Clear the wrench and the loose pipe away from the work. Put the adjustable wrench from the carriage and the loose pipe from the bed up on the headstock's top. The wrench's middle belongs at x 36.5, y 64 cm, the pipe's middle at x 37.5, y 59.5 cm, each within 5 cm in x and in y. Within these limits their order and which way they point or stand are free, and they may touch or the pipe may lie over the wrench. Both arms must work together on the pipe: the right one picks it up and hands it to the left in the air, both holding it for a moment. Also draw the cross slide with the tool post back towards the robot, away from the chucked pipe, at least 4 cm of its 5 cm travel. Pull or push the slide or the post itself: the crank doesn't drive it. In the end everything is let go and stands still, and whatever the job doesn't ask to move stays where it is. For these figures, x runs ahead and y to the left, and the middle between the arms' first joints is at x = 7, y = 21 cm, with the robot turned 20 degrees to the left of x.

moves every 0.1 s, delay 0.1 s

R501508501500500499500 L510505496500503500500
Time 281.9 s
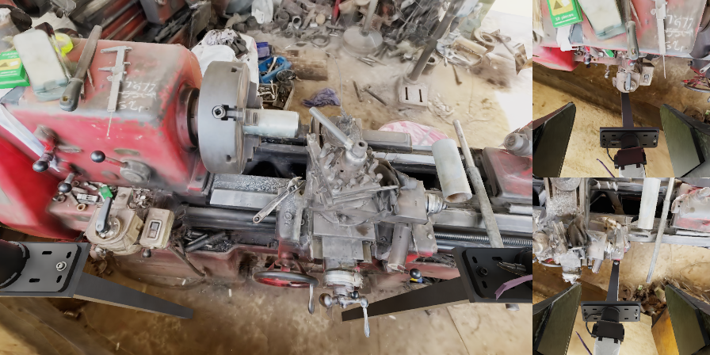C559 R612532343498589545600503498087 L389530348499585552600501500087

R502516502499501498500 L521510491501506499500
R503524502499501496500 L532514486502509499500
R504522503502501495500 L538509484506510499500
R504519504504502494500 L538505486508509499500
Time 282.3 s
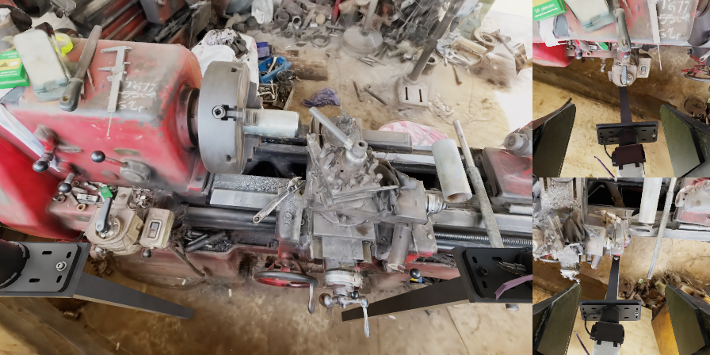C559 R612539343498592540600503498087 L394536346503588548600499495087

R505517505506502493500 L537506488508508498500
R506518507505502493500 L536509490507508498500
R506520507505503493500 L536511490506508498500
R507520508505503493500 L537510489507508498500
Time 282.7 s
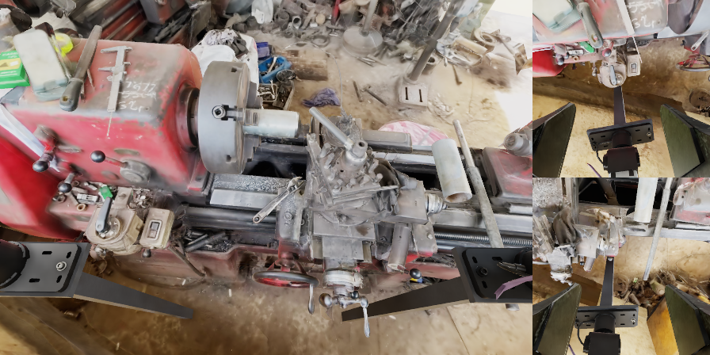C559 R613550343503593538600498498087 L409541339512586549598498480087

R506520508505503493500 L537510489507507497500
R507518508505503493500 L536509489507507497500
R507518508505503494500 L536509490507506496500
R507519508505504494500 L537510491507506496500
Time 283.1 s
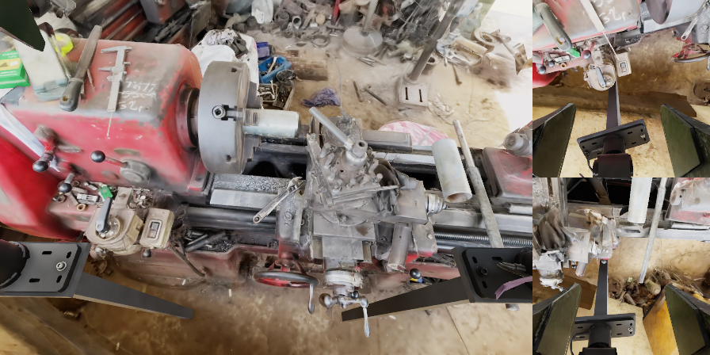C559 R614560344508593536600493498087 L422547333519585549594498467087

R506519507505504494500 L537510491507506496500
R505519508505503493500 L537510492507506496500
R506519508505503493500 L537510493507506496500
R507519508505503493500 L537511493507506495500
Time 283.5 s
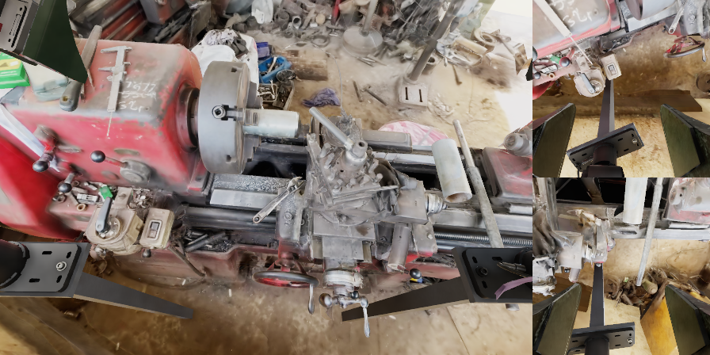C559 R615570344512593535599488497087 L435554328526584547590497456087

R507519509505504493500 L537512493507505495500
R507520509505504493500 L537513494507505494500
R507521510504504493500 L538513495508505494500
R507524509503504493500 L537516497507505494500
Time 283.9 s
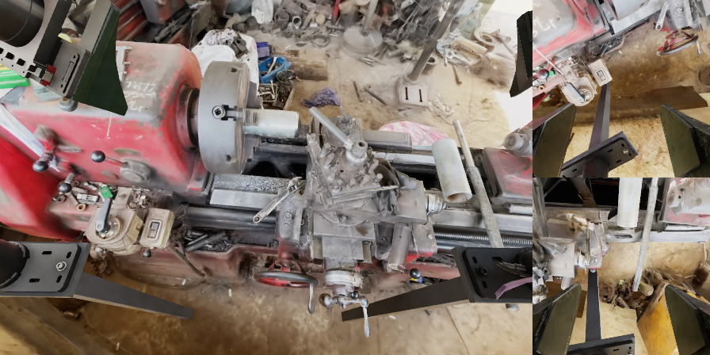C559 R617578345517592535599483495087 L446561323532583546584497446087

R507526510502503493500 L538519499507504494500
R507527509502503494500 L537522500506504494500
R507527509502503494500 L537525501506504494494
R507526509502504493500 L537525502507503494494
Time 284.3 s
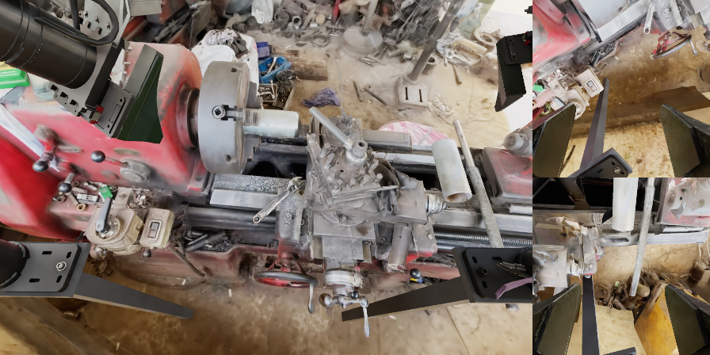C559 R618588346522591534598479494087 L456570319537581545579498439087

R506527510502504493500 L537525503507503493495
R506527509502504493500 L536527505507503493494
R507527509502504493500 L535528506507502493494
R508526509502504493500 L535528507507502492500
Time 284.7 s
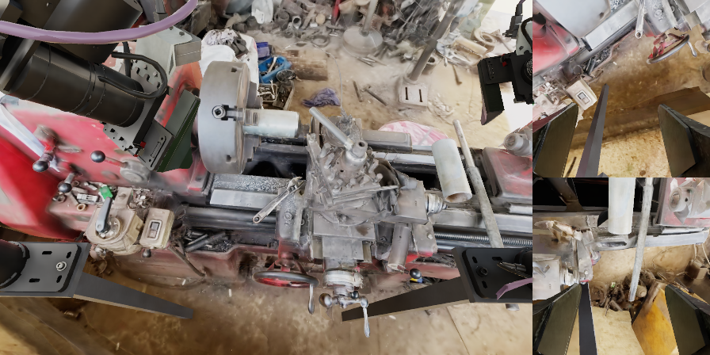C559 R619597347526591533597475494087 L464580317540580544575498434082

R507526509502503493500 L534528508507501492494
R507527508502503493500 L532529509507501492494
R507527508502503493500 L532529509507501492495
R507527508502504493500 L530530510507500491493
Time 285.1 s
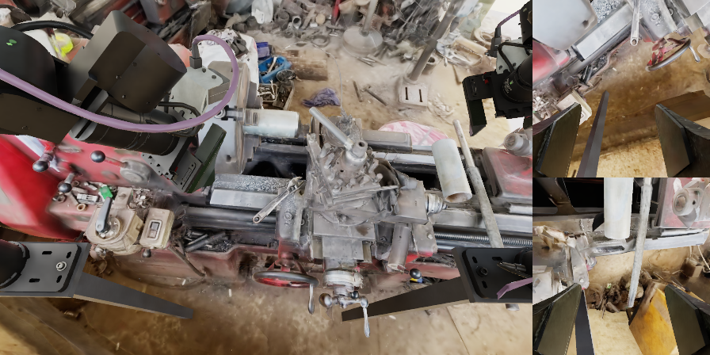C559 R621607348531590531595470493087 L472595317543578545573500431076

R507527508502504493500 L529530511507500491493
R507527508502504493500 L529530511507500491495
R507527507502504493500 L529530512508500491493
R507527507502503493500 L529530511508500491494
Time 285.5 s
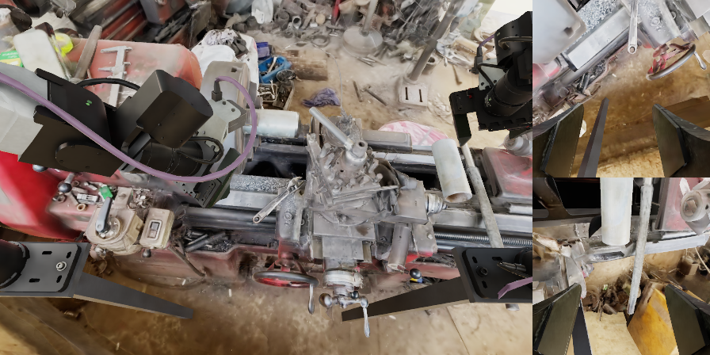C559 R622617349536589529593465492087 L477609318545577546572500431070

R507527506502503493500 L528530511508500491500
R507527506502503493500 L528530512508500491493
R507527506501504493500 L528530512508500491493
R507527506501504492500 L528530511507500491495
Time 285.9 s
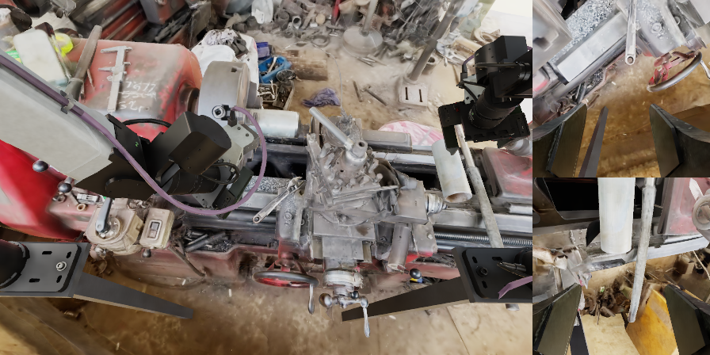C559 R623627350540587528592461491087 L481623320546574548572501430063

R506526506501504492500 L529529511507500491494
R507525509503503492500 L533526513508501490494
R507521513504503493500 L536522514508501490495
R506513514505503494500 L532511513508501490500
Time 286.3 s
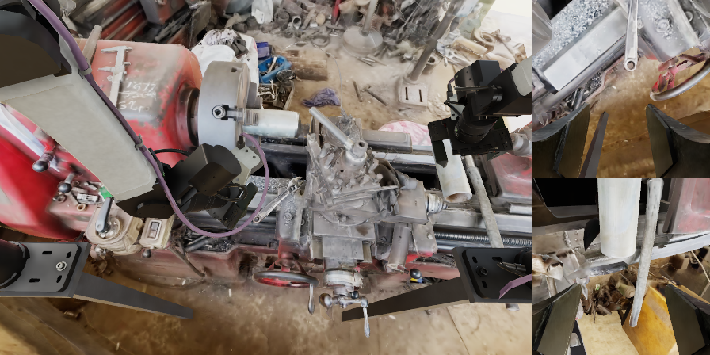C559 R624637348544587524590457492087 L483636320546574549571502430058

R506509515504503494500 L528507512508501491493
R505508515504503494500 L524507510507500493493
R505509513503503495500 L522510509506500494495
R504509508502503495500 L519509507505501495500
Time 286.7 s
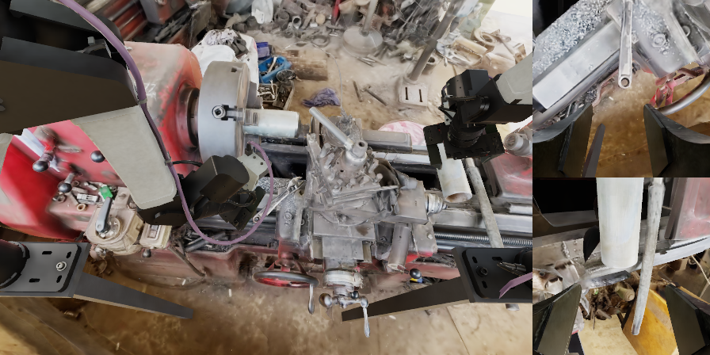C559 R626643350547585525588454490087 L489643322550569552571501430053

R504506507502502495500 L516507507505501496500
R504505508502502496500 L515504507505501496500
R504504508502502496500 L514504506505501496500
R503504508502502496500 L513504506505500497500
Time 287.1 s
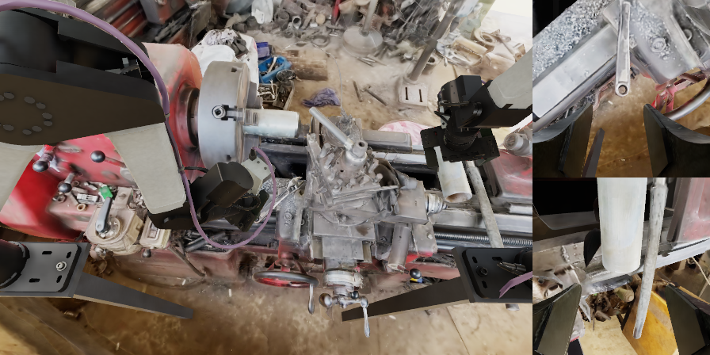C559 R626646351548584525588453490087 L491647323552568552571500430053

R504504506502502496500 L513505505504500497500
R504504506501502496500 L513504505504501497500
R503502505501502496500 L511501505504501497500
R503501506501502496500 L509499504504501498500
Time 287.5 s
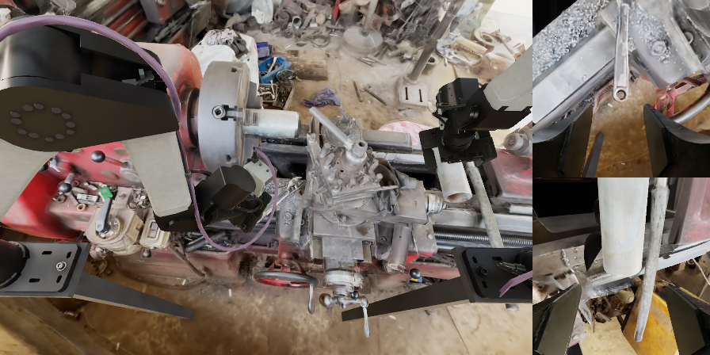C559 R626647351549584525587452489087 L492649323552567553571501430053

R503499505501502496500 L509498504503500498500
R502499505501502497500 L509498504503500498500
R502499504501502497500 L508498504503500498500
R502499504501502497500 L507499503503500498500
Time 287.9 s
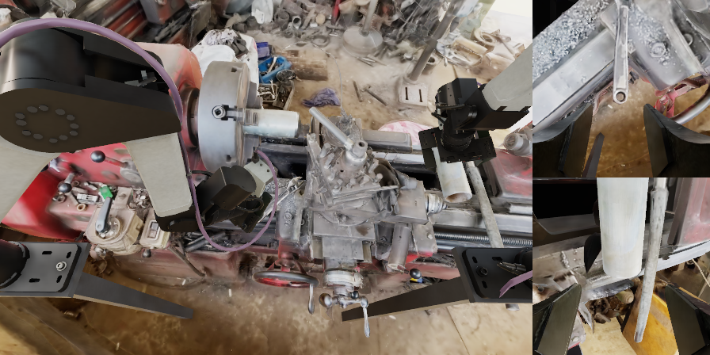C559 R627647352550583525587451489087 L493649324553566553571501429053

R502499503501502497500 L507499503503500498500
R502500503501502497500 L507499503503500498500
R502500503501502497500 L507499503503500498500
R502499503501502497500 L507499503503500498500
R502499503501502497500 L506498502
R502500503501502497500 L504498502
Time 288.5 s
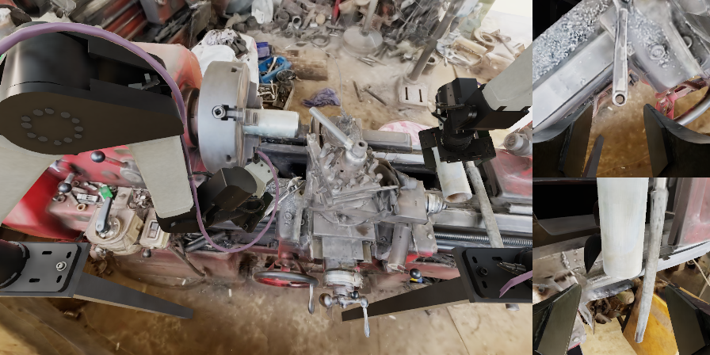C559 R626647352550583525587452489087 L494649324553565554571501430053

R503500503501502497500 L503498502
R502499503501502497500 L502499501
R502500502500502497500
R502500502500502497500
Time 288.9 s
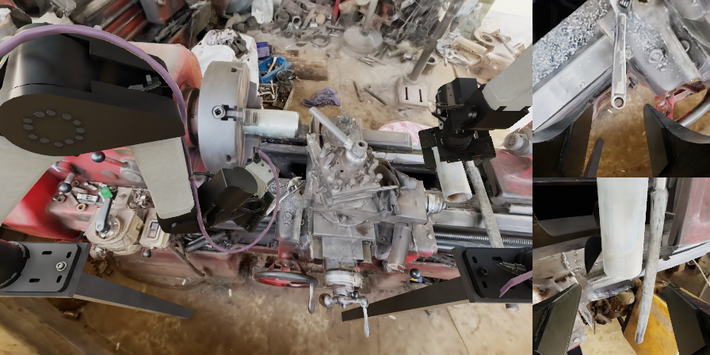C559 R626647352550583526587452489087 L494649324554564555571501430053

R503500502500502497500
R503500502500502497500
R502500502500502497500
R502500502500502497500
R503500502500502497500
R503500502500501497500
R502500502500501497500
R502500502500501497500
R503500502500502497500
R505504506501500497500 L502503502500501501500
R508508510503499497500 L503505504499502502500
R513516511502499497500 L508508509
R516521511501499497500 L509511512
R520524511 L508514513497501503500
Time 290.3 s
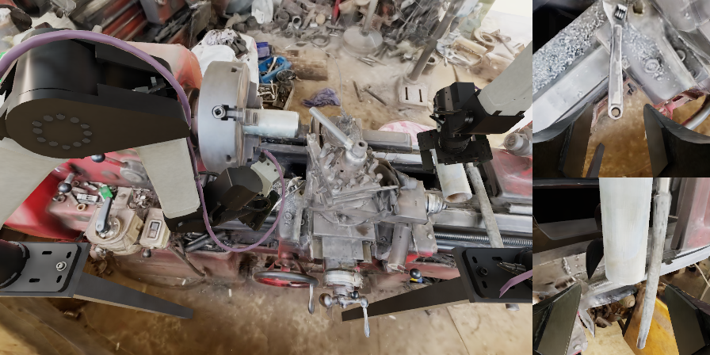C559 R627651353550582527587451488087 L499649326556562556570501429053

R520525510 L504517513496501505500
R519526510501498498500 L502519512496501505500
R518526510501497499500 L503520511496502506500
R517526510501497499500 L503520511495502506500
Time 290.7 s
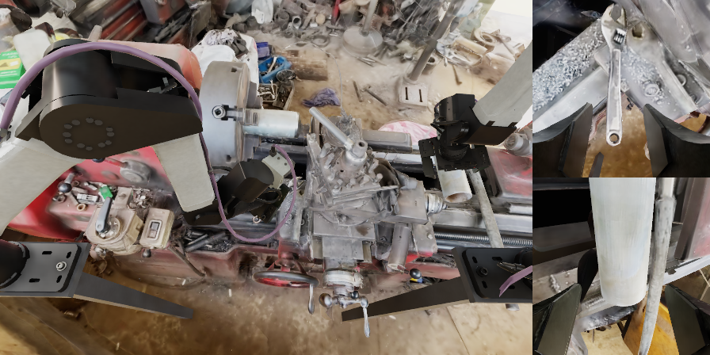C559 R633658353551582526586450488087 L504651331556560557570501429053

R516525509501497499500 L503519512495502505500
R515522509 L504518512495502505500
R514521507 L504519512495502504500
R513519506 L502522509495502504500
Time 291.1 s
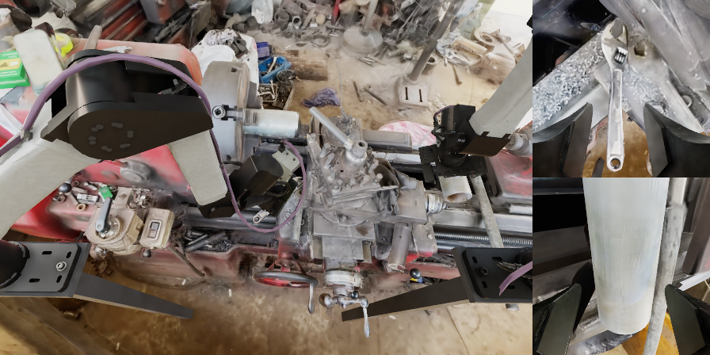C559 R637667354551582526586450489087 L509654336556560557570502429053

R512518505 L500523507495502504500
R512517503 L497526504495501505500
R511517502500499500500 L496527502495501505500
R509513502 L495524501496501505500
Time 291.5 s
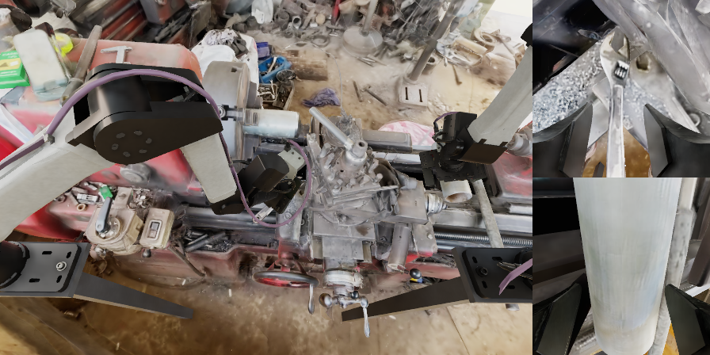C559 R641672354551582527586450489087 L512658340557560557570501429053

R507510503 L494521501496501504500
R504506503 L493515500496501504500
R503505503 L493511500496501504500
R503504503 L492508500496501503500
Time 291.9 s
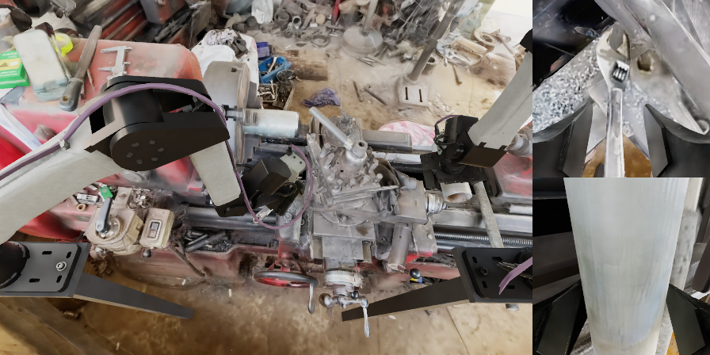C559 R642675354551582527586450489087 L513663341556560557570502428053

R503504502 L492508499496501503500
R503504502499500499460 L492508499496501503460
R503504501499500499460 L492508499496501503460
R503504501499500500460 L492508499496501503463
